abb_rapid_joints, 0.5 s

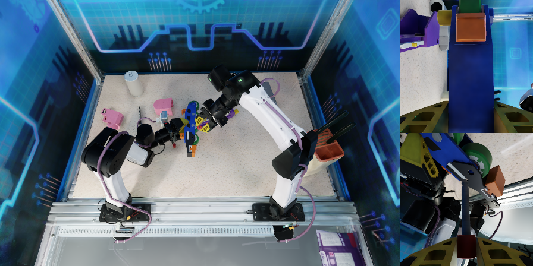R joints 36 105 113 -83 -36 82, 251 -3 268, -17 60 -78, -68 -64 -34, 14. L joints -22 105 26 79 38 -90, 333 60 149, 50 -87 -1, 0 -1 100, 33. Camera -164 -8 951, 49 1 -87, 0 -100 -2
T_ROB_R: MoveAbsJ [36.0,105.1,113.4,-82.8,-35.6,81.9], vmax, fine, tool0;
T_ROB_R: g_MoveTo 14.5;
T_ROB_L: MoveAbsJ [-21.7,104.9,25.9,79.1,38.4,-90.3], vmax, fine, tool0;
T_ROB_L: g_MoveTo 32.6;

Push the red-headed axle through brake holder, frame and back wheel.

T_ROB_R: MoveAbsJ [34.9,111.1,116.2,-82.2,-45.6,105.5], vmax, fine, tool0;
T_ROB_R: g_MoveTo 0.0;
T_ROB_L: g_MoveTo 19.0;
